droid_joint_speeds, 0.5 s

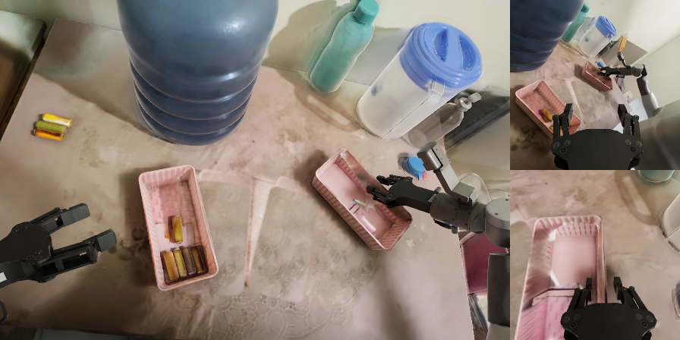R joints 1 25 -1 -107 -14 45 61, 439 -185 50, 49 51 -71, 73 -68 1, 34. L joints 73 30 -78 -123 -74 48 -72, 205 334 303, 61 -74 -27, -48 -62 62, 72. Camera 118 219 706, 42 -15 -89, 8 -98 21

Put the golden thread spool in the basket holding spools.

[0.18, 0.22, -0.02, -0.24, 0.16, 0.39, 0.10, 0.51, 0.00, 0.00, 0.00, 0.00, 0.00, 0.00, 0.00, 0.00]
